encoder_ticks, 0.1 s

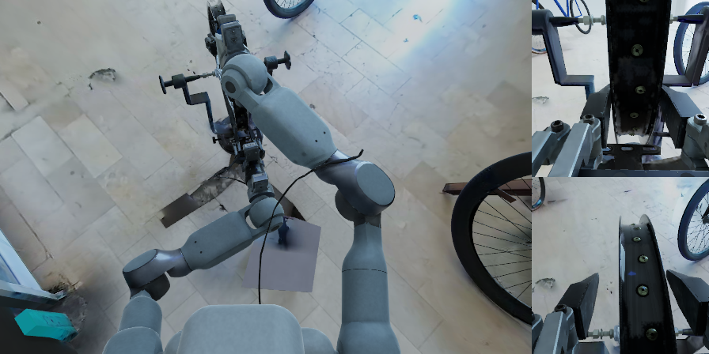R joints 27 86 -38 53 95 -38 40, 837 84 682, 85 24 -47, 26 -97 -2, 58. L joints 23 -78 36 -84 -43 4 -75, 674 40 444, 96 25 -7, 25 -97 -2, 37. Camera 73 -27 1507, 38 0 -92, -1 -100 0
2353,3022,1614,2654,3128,1617,2498,58,2312,1159,2456,1095,1560,2094,1197,37

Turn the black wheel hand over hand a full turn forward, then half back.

2374,2967,1600,2735,3194,1623,2549,64,2304,1160,2442,1066,1539,2128,1186,33
